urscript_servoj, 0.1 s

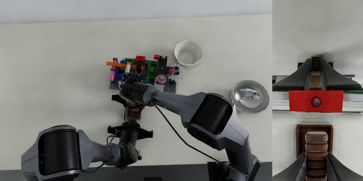R joints 55 122 -81 -12 50 69, 270 14 41, 17 -3 -98, -14 -99 1, 28. L joints -78 113 -39 85 39 31, 192 28 16, 64 -9 -76, 14 99 1, 12. Camera -17 -1 830, 40 1 -92, -2 -100 -2
servoj([0.9686, 2.1208, -1.4101, -0.2031, 0.8656, 1.2075]) # right
rq_move(184) # right
servoj([-1.3582, 1.9712, -0.6856, 1.4768, 0.6772, 0.5458]) # left
rq_move(225) # left

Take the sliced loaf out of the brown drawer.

servoj([0.9697, 2.0900, -1.4437, -0.1928, 0.9238, 1.1955]) # right
rq_move(196) # right
rq_move(255) # left
